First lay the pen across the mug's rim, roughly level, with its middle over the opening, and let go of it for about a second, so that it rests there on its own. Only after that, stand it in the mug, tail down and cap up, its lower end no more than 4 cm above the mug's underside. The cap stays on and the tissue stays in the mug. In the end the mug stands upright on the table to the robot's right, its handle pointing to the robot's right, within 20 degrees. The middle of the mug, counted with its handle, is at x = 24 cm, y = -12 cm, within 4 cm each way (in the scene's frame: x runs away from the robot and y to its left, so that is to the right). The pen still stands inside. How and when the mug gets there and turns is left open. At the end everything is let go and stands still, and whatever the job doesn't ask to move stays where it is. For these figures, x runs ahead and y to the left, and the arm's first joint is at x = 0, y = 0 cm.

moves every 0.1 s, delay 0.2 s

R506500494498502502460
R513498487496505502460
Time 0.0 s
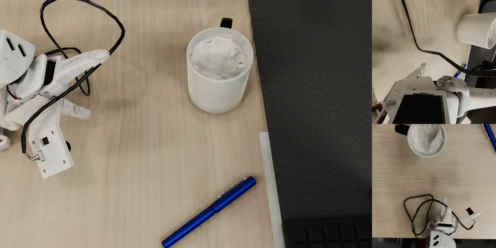C563 R470619316562579499421562497114

R521497481495505504460
R528495478494503505460
R526495481495502504460
R526495481495501504472
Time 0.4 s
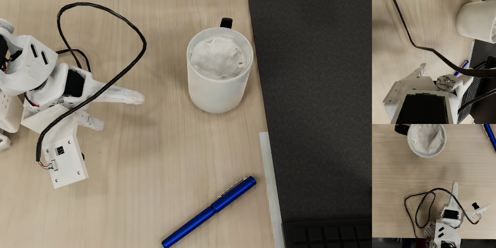C563 R478620310554584492416554499060

R528496478495499505487
R527495479495499504500
R527499479496497504500
R529502477496496505500
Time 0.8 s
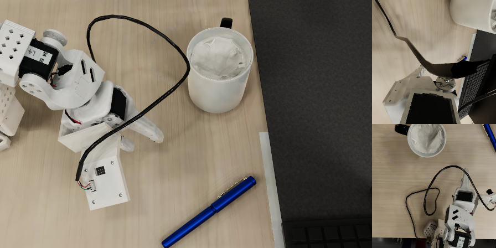C563 R488620303546588488411546496032

R526502479497497505500
R524500481497496503500
R521500482497496503500
R518500484497497502500
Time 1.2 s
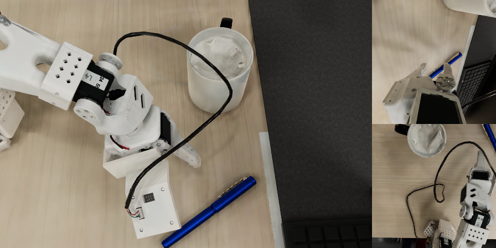C563 R499623296539591486408538490032

R515499487498497502500
R511499488498498501500
R508499489498498501500
R506499491
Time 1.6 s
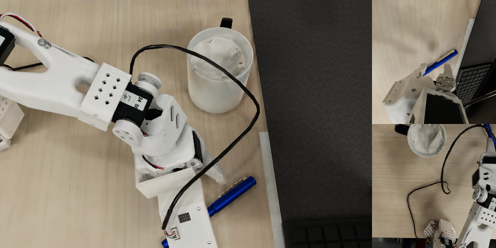C563 R505624292536592486407534486032

R507497492499498500500
R506498492499498501500
R505498492
R503497494494487502500
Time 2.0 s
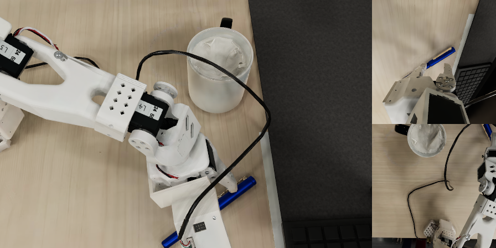C563 R508625290534593486407532483032

R501497495489474503500
R500497495485463505500
R499497495483455507500
R499497495482453507500
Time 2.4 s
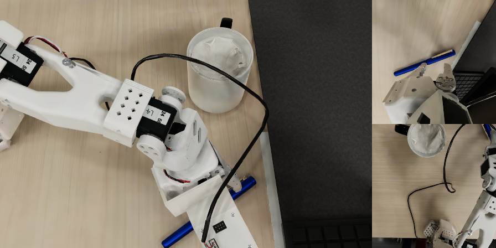C563 R508625290534593486418522448032

R500497496482453506500
R500497496482453507500
R500497495482452507500
R499496495482452507500
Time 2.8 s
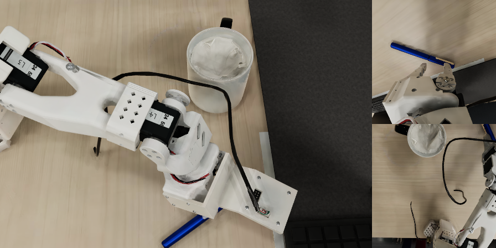C563 R508625290534593486473495404032

R499497496482453507500
R500497496485461505500
R499498497488469504500
R499497497494484504500
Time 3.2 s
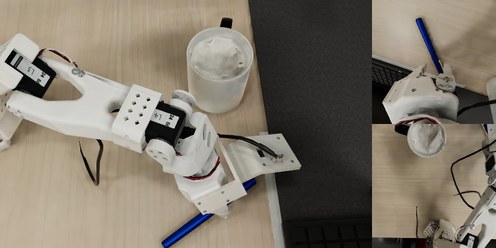C563 R508625290534593486538472412032

R499498497500496504500
R501496498500499501500
R502495501499498499500
R500497500
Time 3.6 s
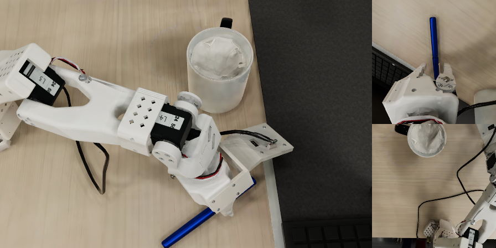C563 R508625289531594487551472419032

R500497497
R500497498
R500497498
R499497498
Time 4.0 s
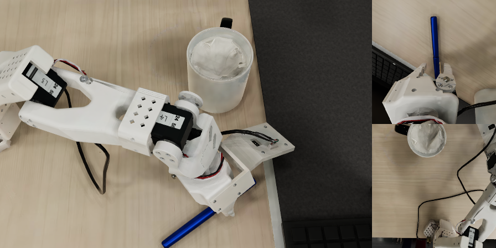C563 R508625289531594487551472419032

R499498498
R500498498
R499497497
R500496498
R499497498
R500496498
R500498498
R499498497
R500496498
R500502497
R500508497500499501500
R498516498501499503500
R499518497500499502500
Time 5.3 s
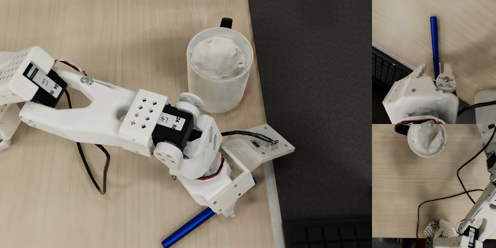C563 R508627289530595487552473419032

R500512498
R498510499
R496510499501499504468
R494510500501499505468
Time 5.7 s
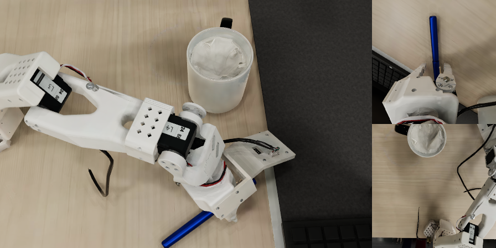C563 R510630289532594487551471419026

R495506499501499503479
R496504497500500502487
R495498498500499502487
R496490498500500501487
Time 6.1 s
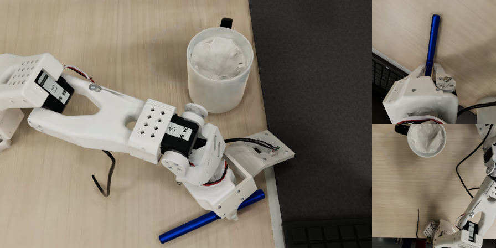C563 R510631290531594487552472420013

R497475500498498498490
R498460500496497494490
R501450502494493490490
R499453504493491491490
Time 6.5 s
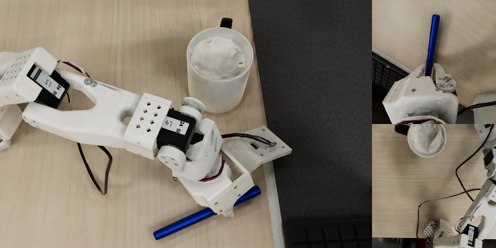C563 R509623290534593486552469420013

R499463505495492493490
R500473503496495494490
R501484500497497496490
R500490499498498497490
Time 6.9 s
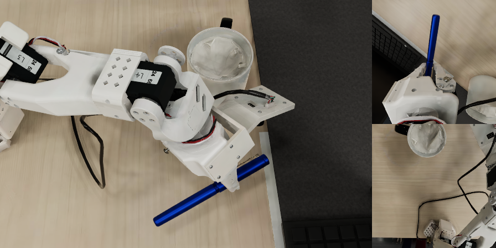C563 R508610292542589485556461427013

R500494499498498498490
R499495498
R500495499
R500495498
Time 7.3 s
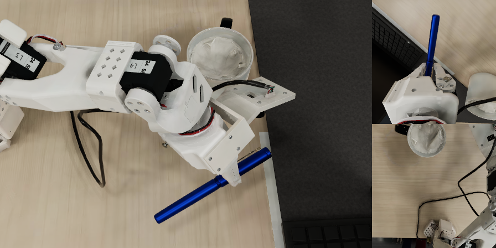C563 R509609292544589484556460428013

R500494498
R500494498
R500495498
R500495498
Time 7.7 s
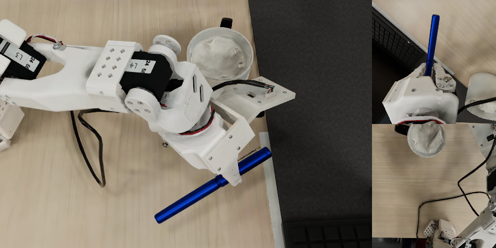C563 R509609292544589484556459428013

R499496498
R500495498
R499496498
R499494504498496499490
R500490511498494498490
R500487522498489498490
R499485529497485499490
R499487522498488499490
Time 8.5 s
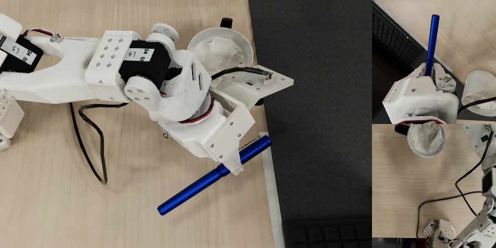C563 R509607297546588487561458433013

R498490522498489499490
R499488528498486497490
R498489528498486498490
R498495526498487500490
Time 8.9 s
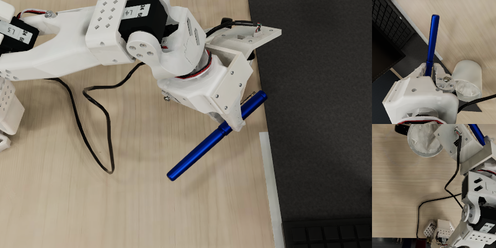C563 R509603310548587494572456446013

R498497529498486500490
R498498528498486499490
R498498522499489499490
R499498519499491499490
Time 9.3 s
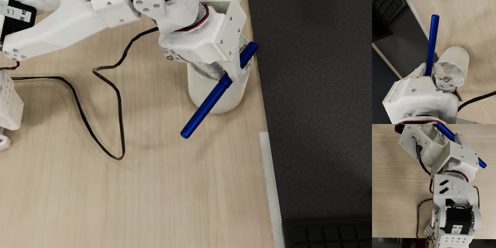C563 R508603322547588502581457461013

R500497516499492497490
R500497512499493498490
R500498509499494499490
R500497507499496499490
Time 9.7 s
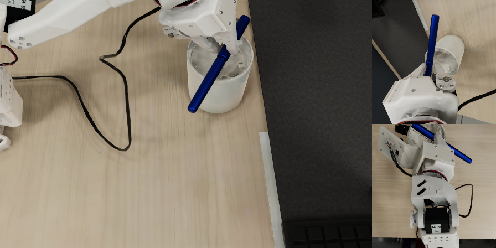C563 R508604329548588506584456469013

R500497505499496499490
R500497505499496498490
R500497506499496498490
R499498506499496499490
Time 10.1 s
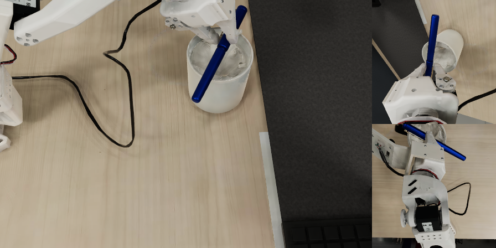C563 R508604333547588508586456473013

R501497504499497499490
R501496500
R500496499
R500495498
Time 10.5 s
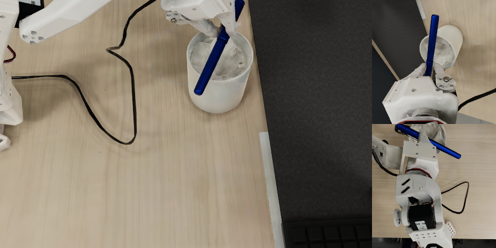C563 R508604335547588510587457476013

R500496498
R501495498
R500496498
R500496498
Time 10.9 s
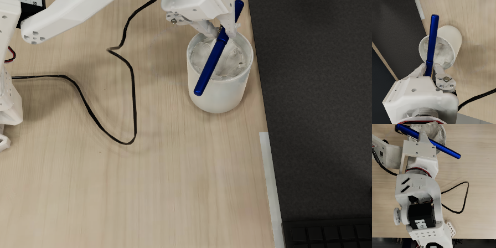C563 R508605335546588509587457476013

R500496499
R501495498
R501495498
R500496498
R501495498
R500496498
R500496498
R500496498
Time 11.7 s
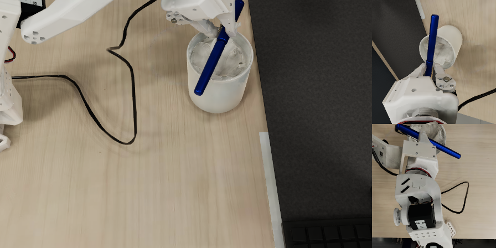C563 R508604335547588510587457476013

R500497499
R500501498499499500490
R500505498499499502490
R500510498498499504490
R500510498498499504490
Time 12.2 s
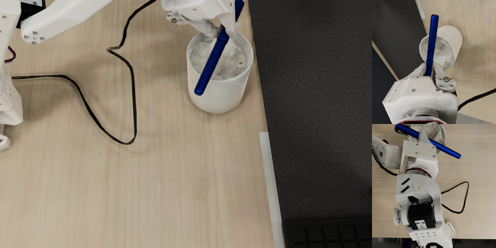C563 R508605335546589509587458476013

R500506498
R501502498499499500490
R500502498
R500500498499499500514
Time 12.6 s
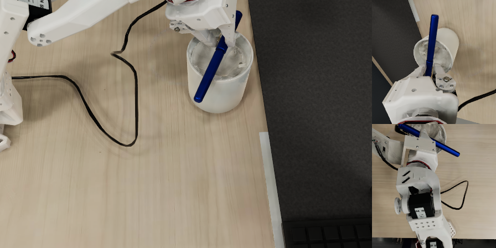C563 R508609335541591508589462476013

R500499498499499500514
R502500496499499500512
R504502495499500499500
R504502494
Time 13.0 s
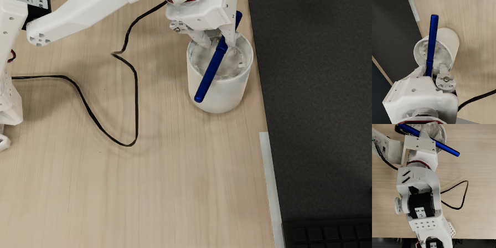C563 R508610335541591508589462476025

R503500495
R501499496
R501498497
R501498497
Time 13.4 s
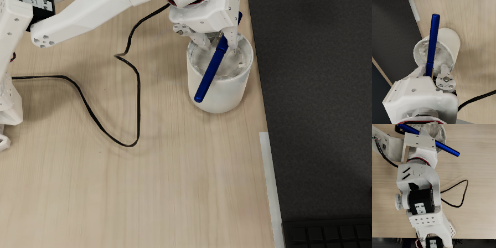C563 R509610335541591508589462477026

R501498497
R501498497
R501498497
R501498497
R500498499
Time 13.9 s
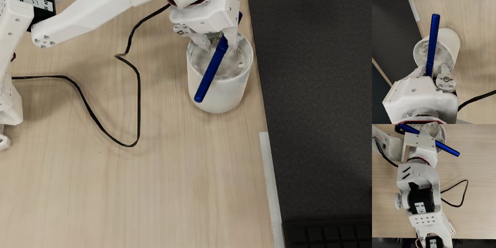C563 R509611335541591508589462477026

R500497501
R500497500
R500497498
R500498497
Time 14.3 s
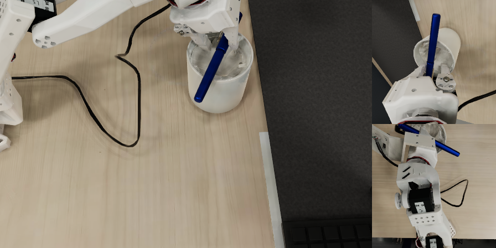C563 R509611335541591508589461477026

R501497497
R500498497
R500498497
R500498497
R500498497
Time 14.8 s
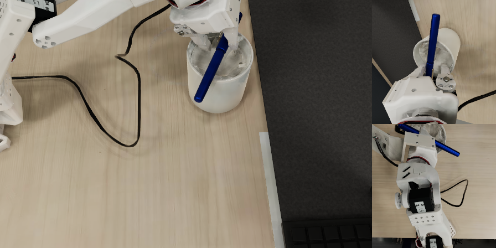C563 R509611335541591508589462477026

R501497497
R501497496
R501497497
R500497498
R500498497
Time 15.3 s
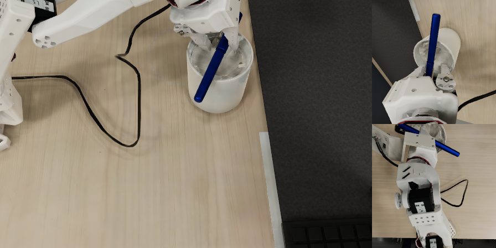C563 R509611335541591508589461477026

R500498497
R501497497
R500498497
R501497497499499499473
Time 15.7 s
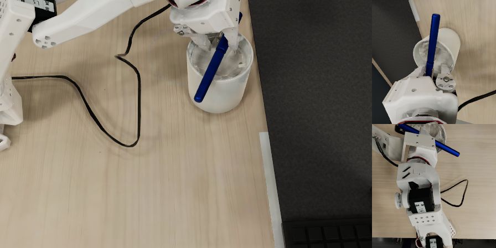C563 R509611335541591508589462477026

R500497497499499499473
R500497498500499499484
R500498497499500500488
R501494497500500498488
